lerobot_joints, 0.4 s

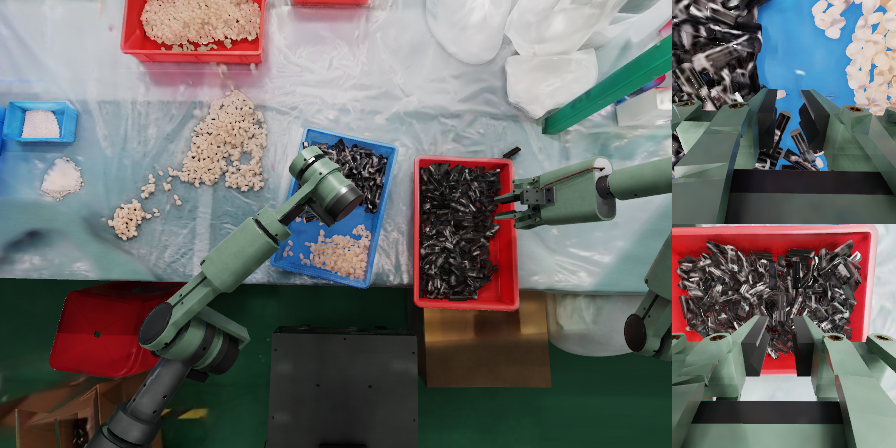R joints 155 -68 -87 -63 43 125 -70, 573 -309 175, 0 29 -96, 100 -2 0, 21. L joints 12 105 -48 -26 -51 87 56, 589 46 46, -2 -12 -99, -98 21 0, 19. Camera 451 41 834, 12 0 -99, 2 -100 0
{"right_j1.pos": 154.9, "right_j2.pos": -67.9, "right_j3.pos": -87.2, "right_j4.pos": -62.8, "right_j5.pos": 42.6, "right_j6.pos": 124.7, "right_j7.pos": -70.1, "right_grip.pos": 27, "left_j1.pos": 11.9, "left_j2.pos": 105.3, "left_j3.pos": -48.3, "left_j4.pos": -26.0, "left_j5.pos": -51.4, "left_j6.pos": 87.1, "left_j7.pos": 55.8, "left_grip.pos": 26}

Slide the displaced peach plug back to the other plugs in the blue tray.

{"right_j1.pos": 154.6, "right_j2.pos": -68.2, "right_j3.pos": -86.9, "right_j4.pos": -63.1, "right_j5.pos": 42.5, "right_j6.pos": 124.7, "right_j7.pos": -70.0, "right_grip.pos": 27, "left_j1.pos": 12.1, "left_j2.pos": 106.9, "left_j3.pos": -47.9, "left_j4.pos": -21.5, "left_j5.pos": -51.3, "left_j6.pos": 83.7, "left_j7.pos": 57.7, "left_grip.pos": 0}
